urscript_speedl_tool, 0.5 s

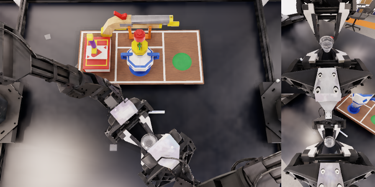R 24 634 34, -48 70 52, 74 1 67, 46. L 15 682 44, 61 40 -68, -74 0 -67, 32. Camera 693, -1 96 27, 100 1 0

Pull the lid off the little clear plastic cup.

speedl(in_tool([-0.015, 0.005, -0.017, 0.00, 0.00, 0.00]), a=5) # right
rq_move(77) # right
speedl(in_tool([0.002, -0.002, -0.001, 0.00, 0.00, -0.01]), a=5) # left
rq_move(9) # left
